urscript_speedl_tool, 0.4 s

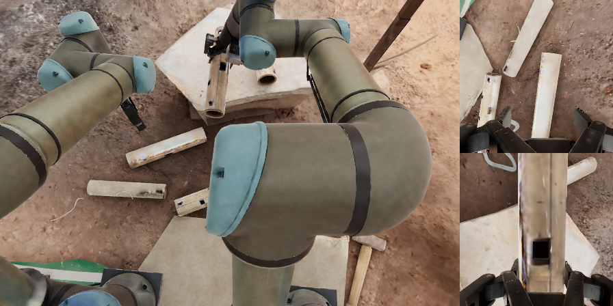R -47 706 544, -36 93 10, -93 -37 7, 59. L -301 761 374, 15 94 -30, -49 33 80, 87. Camera 796, -2 94 33, 100 2 0

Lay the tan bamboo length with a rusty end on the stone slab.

speedl(in_tool([-0.184, -0.063, 0.038, 0.66, 0.20, -0.28]), a=5) # right
rq_move(198) # right
speedl(in_tool([0.017, 0.057, 0.046, -0.31, 0.19, 0.21]), a=5) # left
rq_move(0) # left
